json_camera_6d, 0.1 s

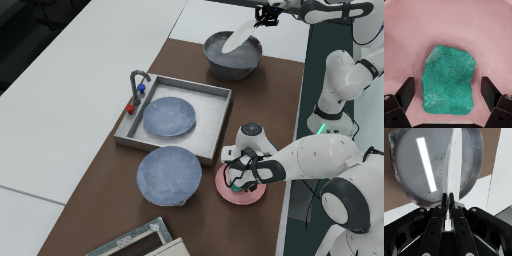R 301 -478 1543, -46 34 82, -80 -56 -21, 6. L 194 221 1337, 1 63 77, -57 -63 52, 82. Camera 1192, 0 -63 -77
{"right": {"position": [0.301, -0.478, 1.543], "rotation": [-0.387, 0.754, -0.531, -0.801, -0.560, -0.211], "gripper": 0.006}, "left": {"position": [0.194, 0.221, 1.337], "rotation": [-0.822, 0.446, -0.355, -0.570, -0.633, 0.523], "gripper": 0.082}}

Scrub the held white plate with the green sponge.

{"right": {"position": [0.293, -0.478, 1.546], "rotation": [-0.389, 0.754, -0.529, -0.803, -0.559, -0.207], "gripper": 0.000}, "left": {"position": [0.194, 0.221, 1.337], "rotation": [-0.822, 0.445, -0.355, -0.569, -0.633, 0.524], "gripper": 0.082}}
